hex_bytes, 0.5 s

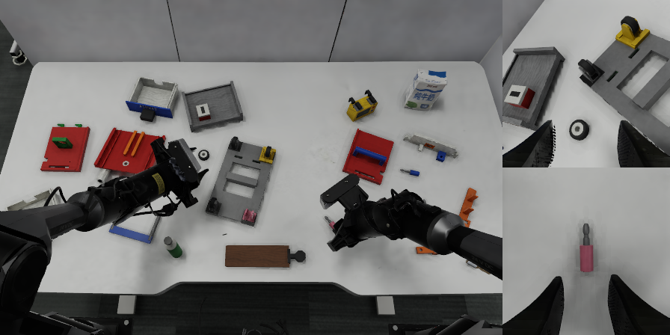R 191 787 237, -16 97 20, 79 1 62, 31. L -117 740 364, 49 61 63, 49 41 -77, 43. Camera 840, 0 90 43, 100 0 0

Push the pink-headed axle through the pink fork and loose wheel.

800800800800800800B2862F7798B981F7D03A38EC
